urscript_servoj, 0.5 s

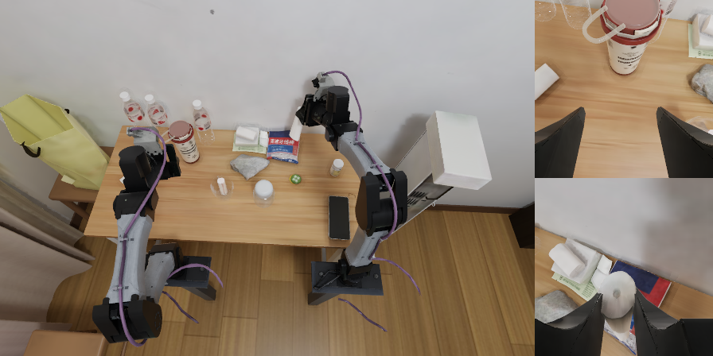R joints 12 102 80 -2 -19 8, 500 -113 211, 78 50 -38, 43 -87 -26, 23. L joints 9 45 43 -24 5 -2, 282 307 222, 90 5 -42, 8 -99 7, 66. Camera -171 -13 977, 47 1 -88, 4 -100 1
servoj([0.2056, 1.7827, 1.3943, -0.0305, -0.3359, 0.1456]) # right
rq_move(188) # right
servoj([0.1559, 0.7791, 0.7559, -0.4194, 0.0937, -0.0317]) # left
rq_move(61) # left

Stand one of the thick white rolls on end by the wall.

servoj([0.0349, 1.6981, 0.9826, 0.4777, -0.0137, 0.0231]) # right
rq_move(255) # right
servoj([0.6349, 1.0230, 1.1366, -0.8002, 0.2620, 0.2088]) # left
rq_move(60) # left
